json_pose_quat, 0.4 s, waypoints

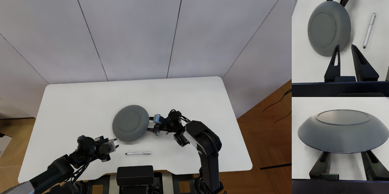R 315 -36 48, 25 93 -28, 96 -26 -1, 55. L 192 111 131, 46 -65 -61, -89 -31 -34, 25. Camera 13 -31 888, 49 -1 -87, -4 -100 0
{"right": {"position": [0.315, -0.036, 0.048], "rotation": [0.368, -0.637, -0.483, -0.475], "gripper": 0.055}, "left": {"position": [0.192, 0.111, 0.131], "rotation": [0.113, 0.688, -0.576, 0.427], "gripper": 0.025}}

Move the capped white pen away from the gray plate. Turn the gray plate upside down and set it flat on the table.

{"right": {"position": [0.312, -0.047, 0.013], "rotation": [0.341, -0.665, -0.503, -0.436], "gripper": 0.056}, "left": {"position": [0.167, 0.085, 0.073], "rotation": [0.250, 0.662, -0.643, 0.294], "gripper": 0.026}}
